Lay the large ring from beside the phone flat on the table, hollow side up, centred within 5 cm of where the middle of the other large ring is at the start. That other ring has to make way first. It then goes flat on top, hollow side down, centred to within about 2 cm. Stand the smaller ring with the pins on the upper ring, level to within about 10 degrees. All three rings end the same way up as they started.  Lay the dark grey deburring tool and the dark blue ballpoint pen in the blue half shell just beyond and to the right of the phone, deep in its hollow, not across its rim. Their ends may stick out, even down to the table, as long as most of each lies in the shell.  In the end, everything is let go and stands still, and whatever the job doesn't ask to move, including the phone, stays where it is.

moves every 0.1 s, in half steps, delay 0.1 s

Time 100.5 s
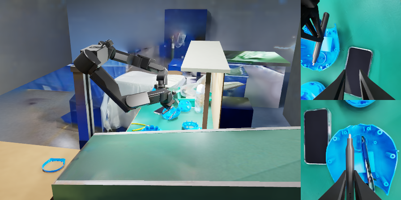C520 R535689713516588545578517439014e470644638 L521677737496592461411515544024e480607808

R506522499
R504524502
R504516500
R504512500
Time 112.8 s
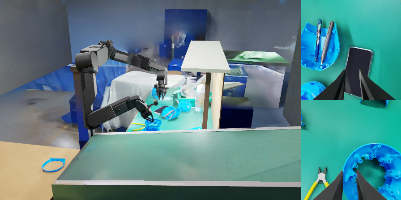C520 R505684651556582509513503401022e418658601 L521677737496592461411515544024e480607808

R482502482
R486500485
R491498489
R493496489
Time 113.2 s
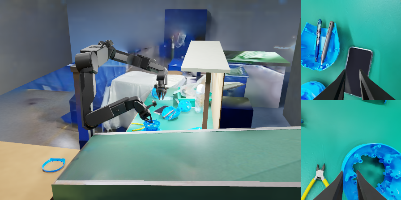C520 R503685650556582509512502401022e416658600 L521677737496592461411515544024e480607808

R493496489
R493496489
R493498489
R495498492
hold
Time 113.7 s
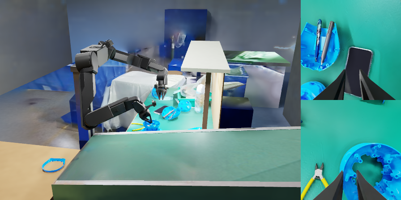C520 R503684649557582509512502401022e415658600 L521677737496592461411515544024e480607808

hold
hold
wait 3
R500510500
R502516500502502500490
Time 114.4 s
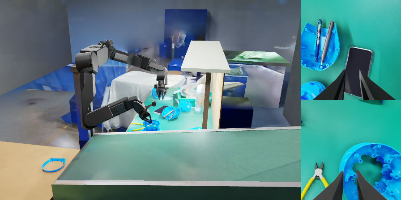C520 R503684649558581509512502401022e414658600 L521677737496592461411515544024e480607808

R500518498
R502520500
R502524500
R502528502
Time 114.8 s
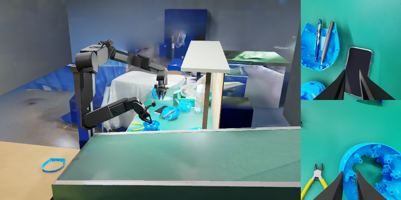C520 R503685649559581508512502401022e414658600 L521677737496592461411515544024e480607808

R500530502
R500528502
R498522504
R501514506
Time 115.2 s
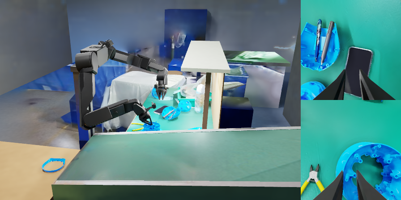C520 R503688648558581508511502401022e413658600 L521677737496592461411515544024e480607808

R501512508
R501512508
R501508508
R501506506
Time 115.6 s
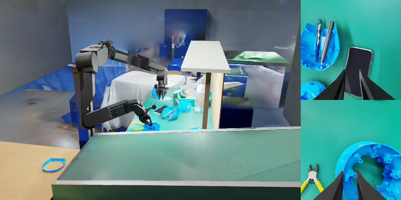C520 R503689648558581508511502401021e413658600 L521677737496592461411515544024e480607808

R500504502
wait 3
R500502502500500502530
R500502500500500502530
R500500500500500500525
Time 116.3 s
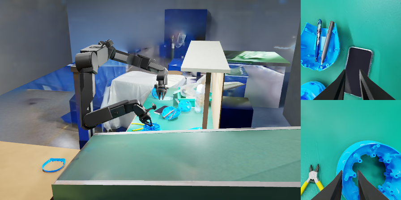C520 R503690649556582509511503401046e413659601 L521677737496592461411515544024e480607808

R500496500500500498506
R502496498
R502494498
R502496498
R500480500
R500462498
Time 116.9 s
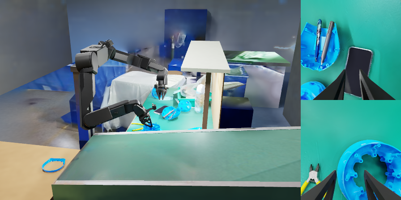C520 R502690649555583508510503401049e414659600 L521677737496592461411515544024e480607808

R502434496
R505410491499500492500
R494400462497510490500
R478402444497518492500
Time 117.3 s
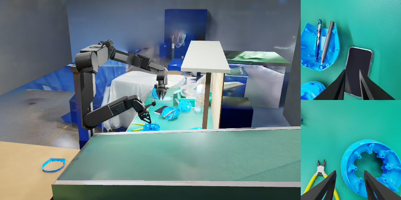C520 R500679647554584507507504400049e414656598 L521677737496592461411515544024e480607808

R467410433495518492500
R463414433495518492500e482454443
R469446449495512492500e485456449
R481474470495502492500
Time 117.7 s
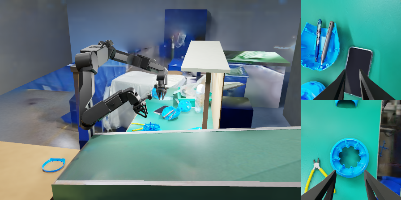C520 R494665634557582497493501400049e412651591 L521677737496592461411515544024e480607808

R483496488498502500500
R481500488
R488492483e495468470
R488494481498502498500e497462466
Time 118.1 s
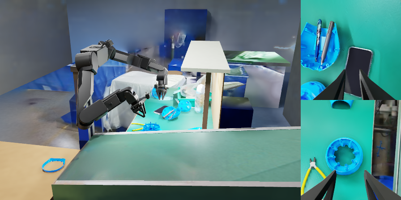C520 R492665631556583496490501400049e410647587 L521677737496592461411515544024e480607808

R486496483
R491492493500500498500
R493490495
R496492496e501486488
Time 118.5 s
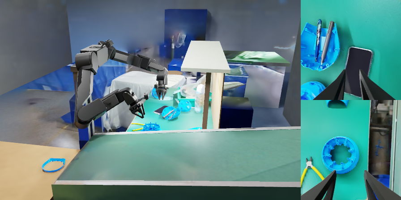C520 R491665630556582495490501400049e410644584 L521677737496592461411515544024e480607808

R496492496e501486488
R496494498
R498492502
R498492502
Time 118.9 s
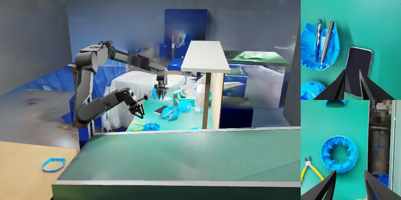C520 R490665629556583495489501401049e410643583 L521677737496592461411515544024e480607808

R498494500
R500496498
hold
hold
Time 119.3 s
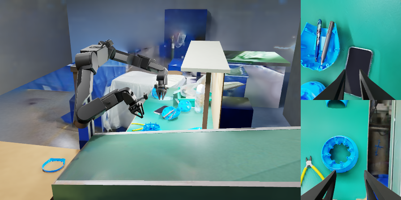C520 R490665629556582495490500401049e410643583 L521677737496592461411515544024e480607808

hold
hold
hold
hold
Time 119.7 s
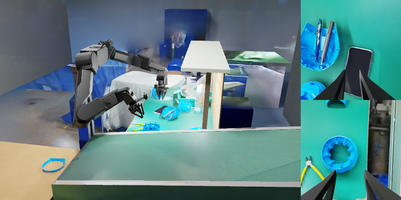C520 R490665629556582495490500401049e410642583 L521677737496592461411515544024e480607808

hold
hold
hold
hold
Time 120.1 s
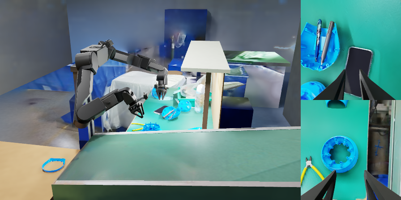C520 R490664629556582495490500401049e410642583 L521677737496592461411515544024e480607808

hold
hold
hold
hold
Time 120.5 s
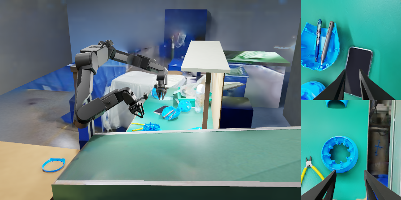C520 R490664629556582495490500401049e410642583 L521677737496592461411515544024e480607808

done
